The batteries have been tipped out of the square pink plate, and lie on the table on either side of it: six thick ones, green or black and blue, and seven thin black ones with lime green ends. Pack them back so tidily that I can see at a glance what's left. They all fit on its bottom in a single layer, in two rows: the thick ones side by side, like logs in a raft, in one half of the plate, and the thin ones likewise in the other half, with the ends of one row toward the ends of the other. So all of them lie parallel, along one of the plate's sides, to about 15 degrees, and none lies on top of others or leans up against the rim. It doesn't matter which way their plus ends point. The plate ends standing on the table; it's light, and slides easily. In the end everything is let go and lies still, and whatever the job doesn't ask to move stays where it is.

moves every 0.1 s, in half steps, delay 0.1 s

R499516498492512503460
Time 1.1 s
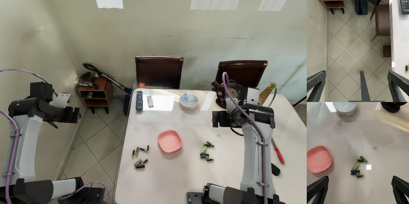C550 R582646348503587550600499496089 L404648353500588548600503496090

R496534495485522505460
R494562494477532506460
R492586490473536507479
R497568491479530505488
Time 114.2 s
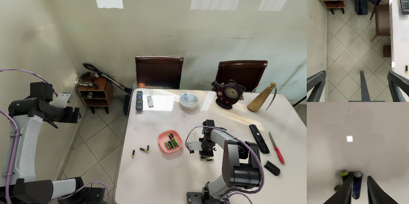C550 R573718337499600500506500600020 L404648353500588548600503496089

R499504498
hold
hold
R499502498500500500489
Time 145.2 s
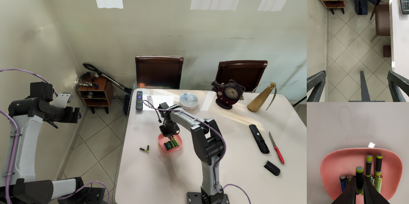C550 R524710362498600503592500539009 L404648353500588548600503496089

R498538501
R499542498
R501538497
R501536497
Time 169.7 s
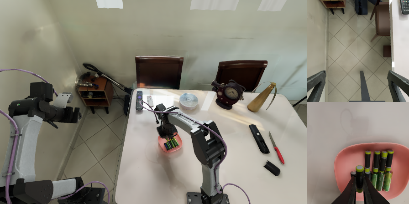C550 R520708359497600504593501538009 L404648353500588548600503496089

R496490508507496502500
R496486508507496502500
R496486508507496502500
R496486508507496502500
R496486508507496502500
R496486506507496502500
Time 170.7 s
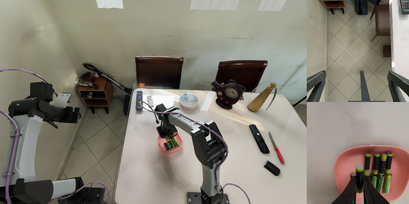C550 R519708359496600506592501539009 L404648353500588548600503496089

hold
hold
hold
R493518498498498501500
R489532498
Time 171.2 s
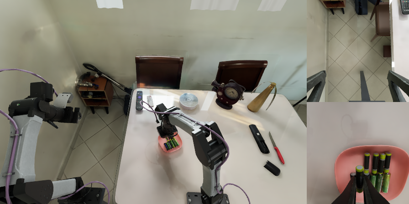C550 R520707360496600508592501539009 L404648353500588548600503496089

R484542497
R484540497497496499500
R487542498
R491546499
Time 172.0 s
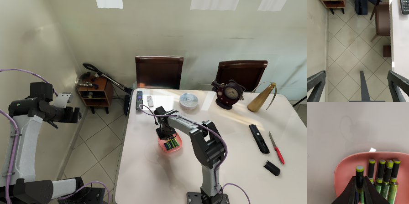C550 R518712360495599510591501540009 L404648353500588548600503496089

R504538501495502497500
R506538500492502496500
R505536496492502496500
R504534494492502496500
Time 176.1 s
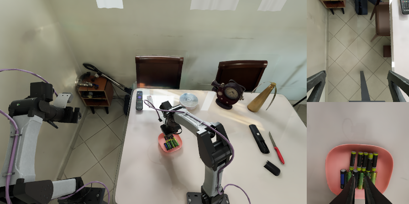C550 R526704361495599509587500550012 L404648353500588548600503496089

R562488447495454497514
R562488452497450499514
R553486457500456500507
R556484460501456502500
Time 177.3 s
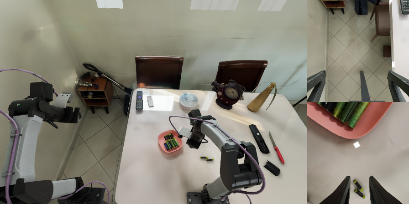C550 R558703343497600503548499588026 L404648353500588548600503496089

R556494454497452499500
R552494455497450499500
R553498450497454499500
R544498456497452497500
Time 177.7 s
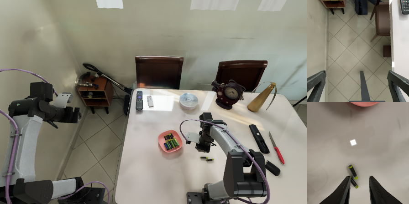C550 R568703338497600503532498595026 L404648353500588548600503496089

R533502461497452497500
R528504465495454497500
R518502473495466497500
R508506480497476499500
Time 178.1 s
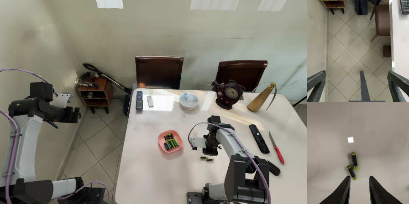C550 R574703334498600502514498599026 L404648353500588548600503496089

R501512483497484499500
R499516484497490499500
R500516487497494499500
R499512492
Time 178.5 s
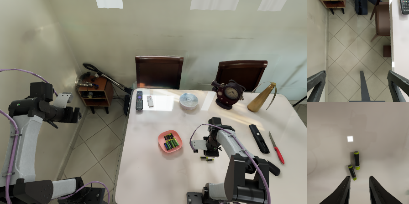C550 R575705333498600501508499600026 L404648353500588548600503496089

R499514492
R501518489
R500518487
R499512485
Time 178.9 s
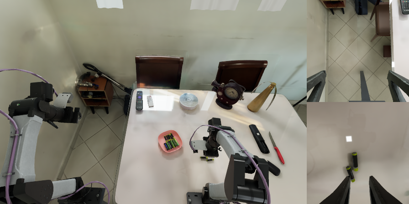C550 R575707333498600503507497600026 L404648353500588548600503496089

R500508487
R500506487
R499506485
R499506485
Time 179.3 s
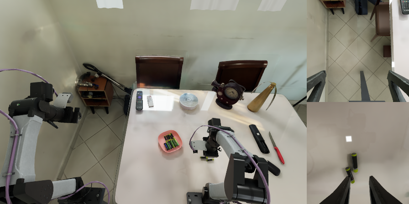C550 R575707334498600503507497600026 L404648353500588548600503496089

R499506485
R499502490
R499502492
R497500492
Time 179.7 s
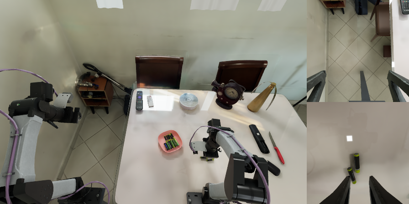C550 R575708332498600502506498600026 L404648353500588548600503496089

R498500494
R498500494
hold
hold
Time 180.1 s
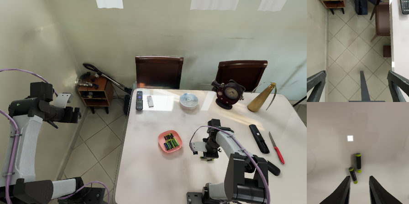C550 R575708332498600501506499600026 L404648353500588548600503496089

hold
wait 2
R500516500502498499500
R499530498502496499500
R500538500502494499500
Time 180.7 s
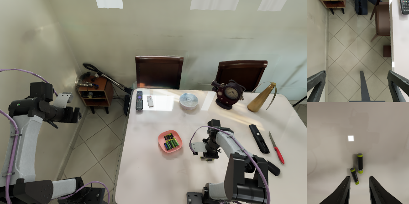C550 R575709330498600499506501600026 L404648353500588548600503496089

R502528512504494501500
R503522520508496499500
R503518522508498499500
R501520516508498499500
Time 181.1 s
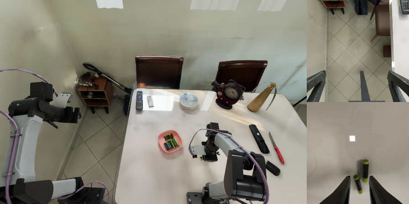C550 R575714329498600498504502600026 L404648353500588548600503496089

R501520515506498500500
R501514515506498500500
R501512516506500500500
R501514516506500500500
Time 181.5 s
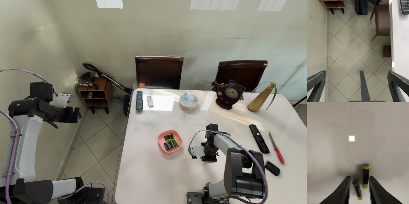C550 R575717329498600498503502600026 L404648353500588548600503496089

R500516513
R500512513
R500506513
R501502515
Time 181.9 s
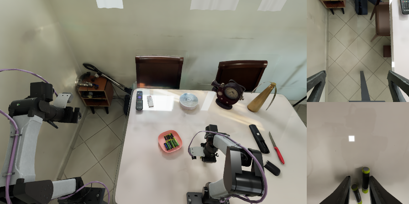C550 R575719329498600499503502600026 L404648353500588548600503496089

R500502513
R499502511
R501502510
R501502508
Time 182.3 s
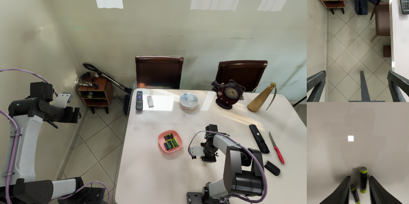C550 R575719330498600500503500600026 L404648353500588548600503496089

R499500504
hold
hold
hold
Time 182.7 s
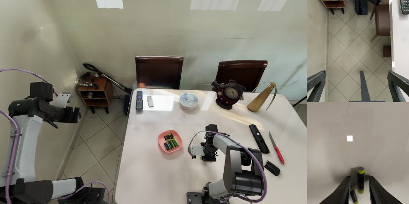C550 R575719331498600501503499600026 L404648353500588548600503496089

hold
R500500500500500500481
R500500500500500500481
R500500500500500500491
hold
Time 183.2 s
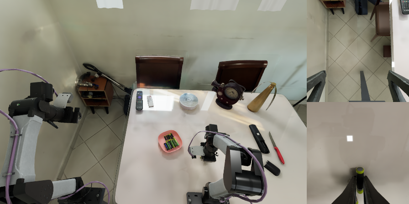C550 R575719331498600501503499600009 L404648353500588548600503496089

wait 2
R500486506504500499500
R501472515506500500500
R502440512506500500500
R501410510506500500500
R479404513503516501500
R456418508496532506500
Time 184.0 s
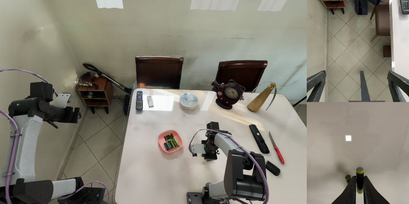C550 R575712333499600504504496600009 L404648353500588548600503496089

R433446508490542508500
R422462512491548510500
R430474517492546509500
R428480524496550508500
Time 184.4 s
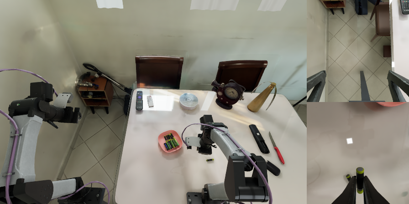C550 R565703336497600503517497598009 L404648353500588548600503496089

R426484531498552507500
R431484532500546506500
R428486537501548508500
R425488540503550508500
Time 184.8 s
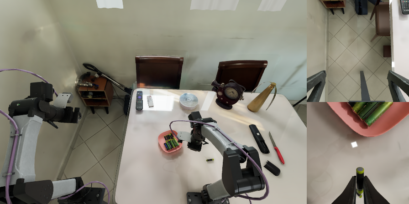C550 R555702340496600502536499593009 L404648353500588548600503496089

R431488538503546508500
R426490542504546507500
R421488548506550506500
R427488546506544506500
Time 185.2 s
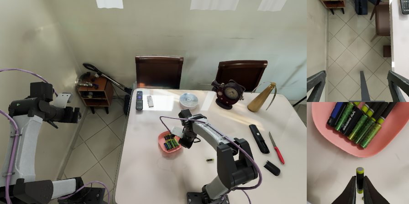C550 R546702344495600502551501586009 L404648353500588548600503496089

R424488549508546506500
R422488550508550506500
R427488546508544506500
R426490548508546506500
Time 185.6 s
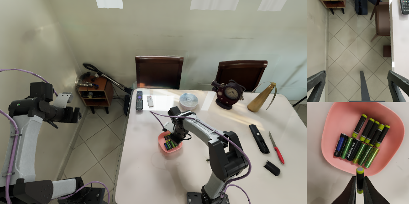C550 R532702350494600505568501573009 L404648353500588548600503496089

R427490548508546504500
R430490549508544504500
R438494540508546504500
R450496534507546502500
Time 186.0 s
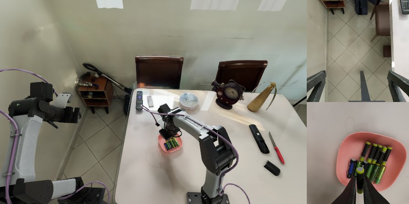C550 R522702355492599507579502561009 L404648353500588548600503496089

R462498530506544500500
R474504528508532499500
R486510522508520499500
R496512518508512499500
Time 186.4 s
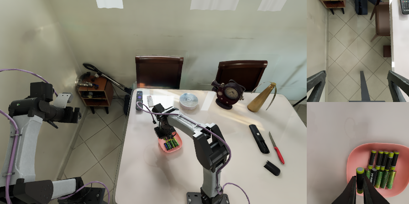C550 R515703357493599508589503546009 L404648353500588548600503496089

R498516518508508497500
R504520518506506498500
R506520519506506498500
R509518520506508498500
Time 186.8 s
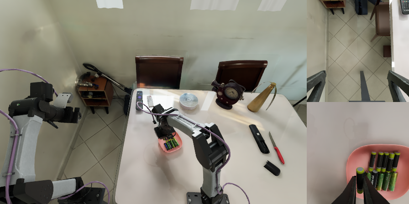C550 R515705357493599509591502542009 L404648353500588548600503496089

R506512519506506498500
R506508519506506498500
R506506519506506498500
R506506517506504498500
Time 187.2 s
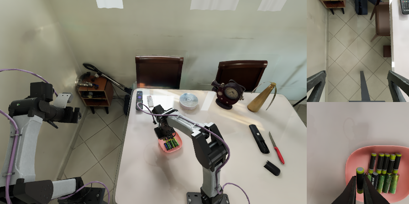C550 R515706358493599509591502542009 L404648353500588548600503496089

R505506515506504498500
R505506515505504496500
R504504513503504497500
R503502509
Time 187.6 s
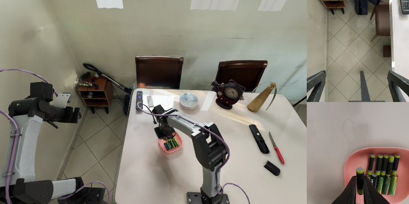C550 R516707359494599510591501541009 L404648353500588548600503496089

R501498508
R498494507
R497494505
R497494503
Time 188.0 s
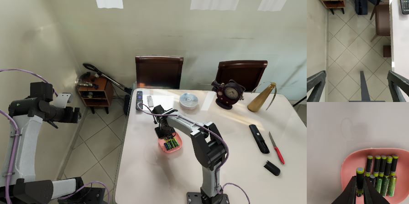C550 R516708359495599511592500540009 L404648353500588548600503496089

R497494503
R497494503
R497494503
R499496503
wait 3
R500516500500502500500
R501528502
R503538501500504500500
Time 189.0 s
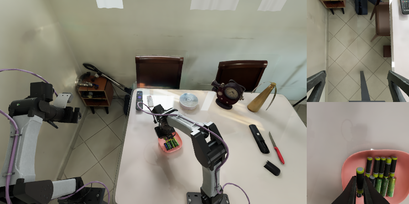C550 R516707360494599512592500540009 L404648353500588548600503496089

R506542498
R508544493
R506538494
R506536492
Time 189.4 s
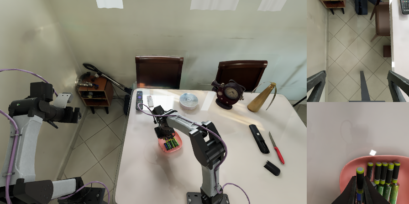C550 R516710361494599513592501539009 L404648353500588548600503496089

R506536492
R507534489
R505534490
R507534489
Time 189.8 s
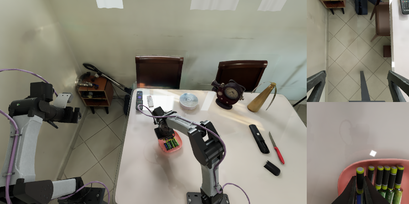C550 R516713361494599513592501538009 L404648353500588548600503496089

R507530489
R507526489
R507520489
R507520489
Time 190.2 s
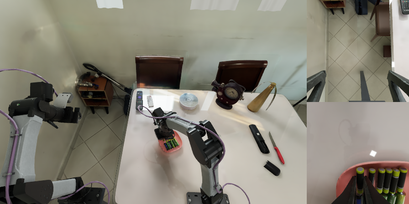C550 R516715362494599513592501538009 L404648353500588548600503496089

R507520489
R507520489
R505516490
R504510492
R501504497
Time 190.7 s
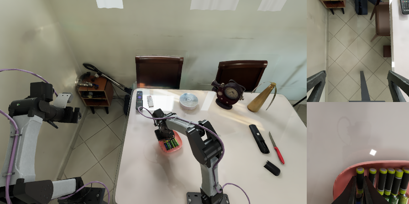C550 R516717360495599512592500538009 L404648353500588548600503496089

hold
hold
R500500500500500500504
hold
hold
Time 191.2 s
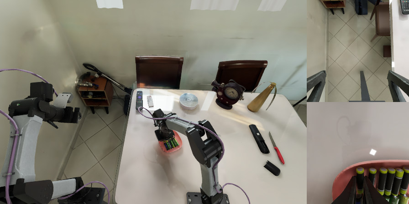C550 R516717360495599512593500538011 L404648353500588548600503496089

hold
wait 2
R503492501501500502500
R506484504503500503500
R509484508
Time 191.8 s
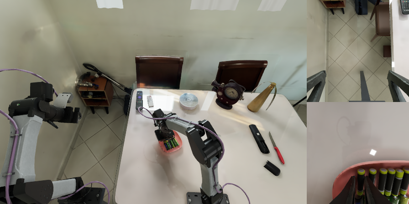C550 R516717360495599512593500538012 L404648353500588548600503496089

R511482509
R504470511506500504500
R498462511506498504500
R494430508506498504500
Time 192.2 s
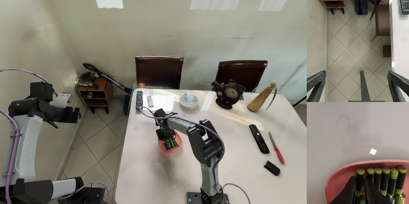C550 R518717361495599512593500536012 L404648353500588548600503496089

R496398506506496504500
R508390499503512503500
R525398485501528502500
R549428471498542501500
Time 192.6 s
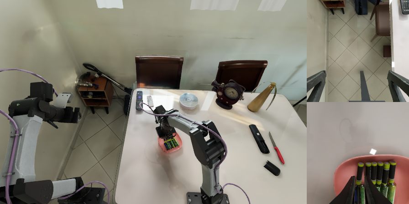C550 R518709362495599512594501534012 L404648353500588548600503496089

R566454463496552499500
R573470460496554499514
R573476459498556501514
R569476462501556502507
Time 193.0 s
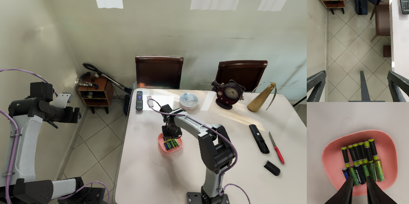C550 R528705357499600509599500511022 L404648353500588548600503496089

R566474465503556501500
R564472472503554503500
R566474471503554503500
R567476467503554501500
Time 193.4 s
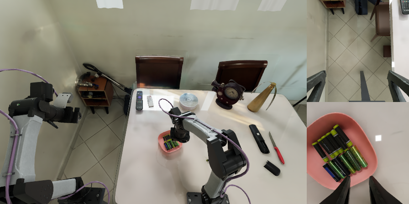C550 R539705351501600508599500483026 L404648353500588548600503496089

R566478465503554501500
R564478464503554501500
R566480463501554502500
R566482463501554502500
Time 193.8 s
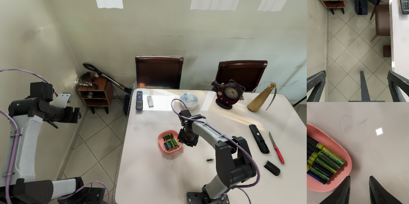C550 R550704346503600506590500456026 L404648353500588548600503496089

R566482463501552502500
R565484461501552502500
R563482462501552504500
R562484460501552504500
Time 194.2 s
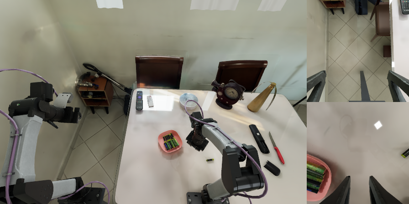C550 R561704341504600504574500433026 L404648353500588548600503496089

R561484461499550504500
R558486459499550504500
R556486460500550506500
R554486459500548506500
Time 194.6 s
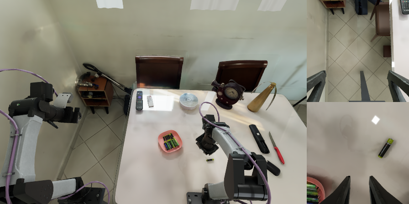C550 R573704336505600503552500415026 L404648353500588548600503496089

R548486461500544506500
R532486470502532506500
R523492473502534506500
R518494477502534506500
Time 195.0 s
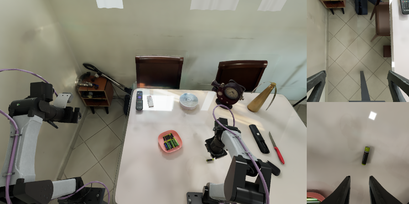C550 R582704331504600501531500405026 L404648353500588548600503496089

R513496481502530506500
R505500490503520503500
R496504495503510503500
R494506500505504503500
